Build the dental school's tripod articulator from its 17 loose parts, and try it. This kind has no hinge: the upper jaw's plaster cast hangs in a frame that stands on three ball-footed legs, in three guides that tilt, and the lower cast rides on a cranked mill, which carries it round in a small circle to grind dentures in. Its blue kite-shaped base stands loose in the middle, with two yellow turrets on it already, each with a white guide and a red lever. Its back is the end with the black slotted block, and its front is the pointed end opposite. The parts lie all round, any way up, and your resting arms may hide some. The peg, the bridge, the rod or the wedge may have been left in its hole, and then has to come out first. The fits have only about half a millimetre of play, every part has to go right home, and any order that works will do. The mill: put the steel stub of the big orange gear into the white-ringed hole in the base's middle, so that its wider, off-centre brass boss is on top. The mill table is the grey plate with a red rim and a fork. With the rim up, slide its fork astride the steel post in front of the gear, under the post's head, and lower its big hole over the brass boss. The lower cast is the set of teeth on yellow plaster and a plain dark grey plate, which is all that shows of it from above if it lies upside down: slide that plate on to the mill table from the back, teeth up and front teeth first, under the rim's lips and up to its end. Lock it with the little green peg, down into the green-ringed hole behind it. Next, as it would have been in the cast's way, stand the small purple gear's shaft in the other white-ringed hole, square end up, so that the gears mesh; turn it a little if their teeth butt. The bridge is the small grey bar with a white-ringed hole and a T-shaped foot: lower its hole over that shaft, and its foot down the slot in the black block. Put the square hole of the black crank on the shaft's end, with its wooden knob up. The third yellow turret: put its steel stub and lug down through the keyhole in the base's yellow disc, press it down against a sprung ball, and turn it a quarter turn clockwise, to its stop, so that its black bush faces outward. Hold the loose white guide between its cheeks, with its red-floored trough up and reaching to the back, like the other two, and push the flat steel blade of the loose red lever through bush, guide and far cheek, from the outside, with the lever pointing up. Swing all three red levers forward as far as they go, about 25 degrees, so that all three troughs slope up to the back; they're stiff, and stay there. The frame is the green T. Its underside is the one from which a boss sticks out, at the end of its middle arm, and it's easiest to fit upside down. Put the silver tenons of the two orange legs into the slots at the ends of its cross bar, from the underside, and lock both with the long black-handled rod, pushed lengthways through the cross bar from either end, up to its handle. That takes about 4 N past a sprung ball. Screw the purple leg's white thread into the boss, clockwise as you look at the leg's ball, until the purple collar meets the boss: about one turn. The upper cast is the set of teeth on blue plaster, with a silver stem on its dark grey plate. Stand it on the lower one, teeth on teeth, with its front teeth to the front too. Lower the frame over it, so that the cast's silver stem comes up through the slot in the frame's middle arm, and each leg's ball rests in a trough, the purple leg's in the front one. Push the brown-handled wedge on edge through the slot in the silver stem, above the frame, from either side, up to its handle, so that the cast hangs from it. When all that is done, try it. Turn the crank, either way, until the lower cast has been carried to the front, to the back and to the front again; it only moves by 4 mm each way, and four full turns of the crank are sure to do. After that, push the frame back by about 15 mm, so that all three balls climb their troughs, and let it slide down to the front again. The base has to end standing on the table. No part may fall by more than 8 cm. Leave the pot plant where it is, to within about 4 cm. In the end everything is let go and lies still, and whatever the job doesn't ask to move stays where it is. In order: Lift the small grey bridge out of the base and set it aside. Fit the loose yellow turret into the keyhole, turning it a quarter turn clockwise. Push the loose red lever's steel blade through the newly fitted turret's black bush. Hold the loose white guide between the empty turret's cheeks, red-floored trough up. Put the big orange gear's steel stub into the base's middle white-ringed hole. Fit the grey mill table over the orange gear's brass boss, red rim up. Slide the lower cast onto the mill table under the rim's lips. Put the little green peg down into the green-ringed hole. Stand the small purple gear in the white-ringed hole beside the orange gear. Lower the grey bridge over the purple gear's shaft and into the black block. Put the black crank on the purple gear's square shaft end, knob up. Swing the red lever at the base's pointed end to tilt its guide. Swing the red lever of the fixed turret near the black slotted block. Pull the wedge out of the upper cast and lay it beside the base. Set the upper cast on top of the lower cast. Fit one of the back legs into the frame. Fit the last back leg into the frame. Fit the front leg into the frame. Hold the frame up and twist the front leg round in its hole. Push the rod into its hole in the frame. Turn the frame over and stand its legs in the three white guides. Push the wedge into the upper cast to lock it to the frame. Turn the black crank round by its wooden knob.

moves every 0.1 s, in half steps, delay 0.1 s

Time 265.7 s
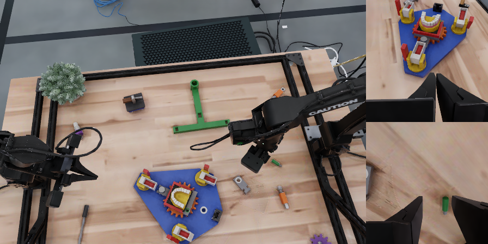C566 R558710315514599494564496577029 L439686291579560488486499401000

R547512497487510489500
R521504496494504495500
R506500499
hold
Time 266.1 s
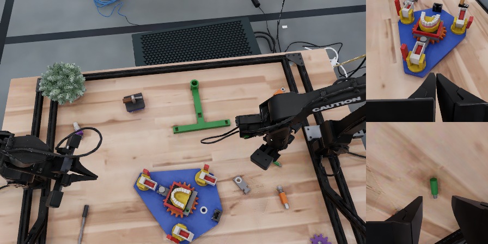C566 R566712314520597485568498573029 L439686291579560488486499401000

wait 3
R502506498500498500500
R502512498500494500500
R506518497500492500500
R506522497500492500500
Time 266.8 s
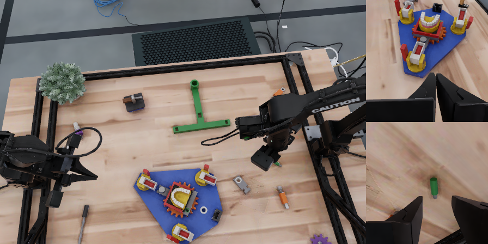C566 R566714314520597485567498574029 L439686291579560488486499401000

R507522495500492500500
R502514496
R504514496500496500500
R504514498500496500500
